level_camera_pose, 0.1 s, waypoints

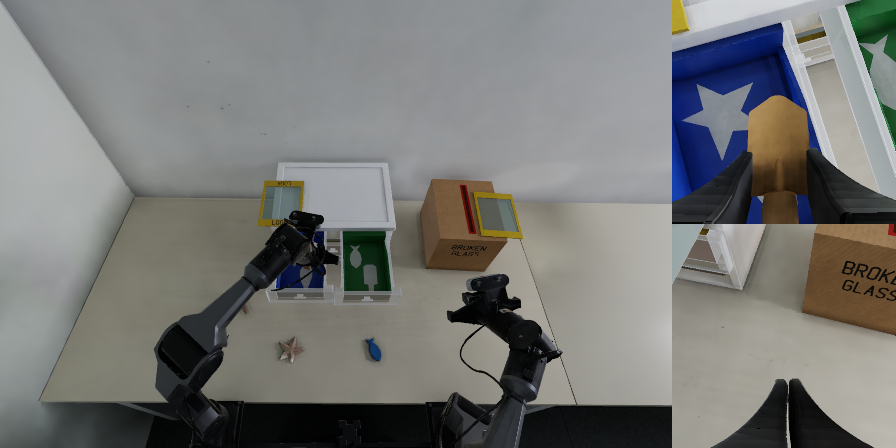R 326 796 338, -15 72 68, 98 1 21, 0. L -54 796 451, 13 91 40, 97 -2 -25, 28. Camera 1055, 1 82 57, 100 -2 0
R581699335485572568598501521000 L487699363513591540597498475028

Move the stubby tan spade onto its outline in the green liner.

R582699334485572568598501521000 L498697361514588546598495481001
